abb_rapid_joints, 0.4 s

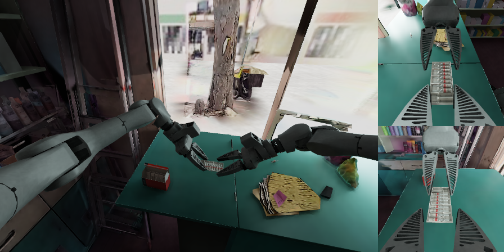R joints 25 -67 -103 -89 53 2 47, 546 -113 112, 14 78 -61, 98 -18 0, 79. L joints -8 30 61 -73 -13 21 -75, 558 -41 118, -11 -63 -77, -98 18 0, 54. Base. Camera 60 25 644, 84 1 -54, 1 -100 0
T_ROB_R: MoveAbsJ [25.4,-67.2,-102.9,-89.5,53.5,2.3,47.5], vmax, fine, tool0;
T_ROB_R: g_MoveTo 79.3;
T_ROB_L: MoveAbsJ [-8.4,30.2,61.3,-73.3,-13.3,20.6,-74.5], vmax, fine, tool0;
T_ROB_L: g_MoveTo 53.8;
Set_base [0.0,0.0,0.0];

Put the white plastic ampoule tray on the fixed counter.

T_ROB_R: MoveAbsJ [25.2,-66.9,-103.0,-89.9,53.5,2.2,46.6], vmax, fine, tool0;
T_ROB_R: g_MoveTo 63.1;
T_ROB_L: g_MoveTo 49.0;
